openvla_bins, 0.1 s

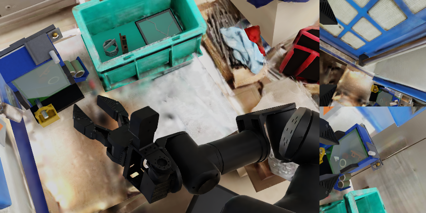R -164 -2 872, -66 -54 52, 73 -32 60, 59. L -174 307 411, -45 -5 89, 62 -74 26, 108. Camera 1032, 0 -35 -94

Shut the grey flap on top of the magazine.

129 131 129 129 132 127 142 128 128 128 128 128 128 255
